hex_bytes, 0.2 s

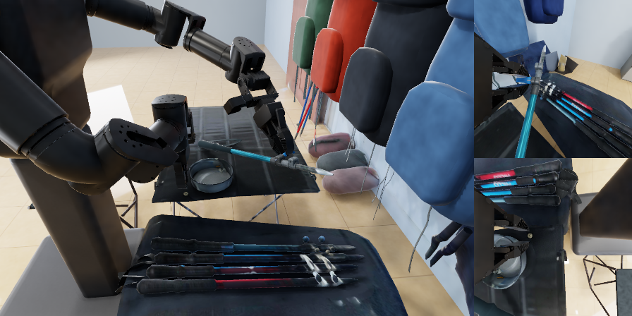R -175 576 716, 0 100 1, -4 -1 100, 27. L 139 433 680, 39 65 -66, -42 76 50, 18. Camera 627, 0 56 83, 100 0 0

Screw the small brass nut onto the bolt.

7ED8018868208097FDB82800800800800800800FFF
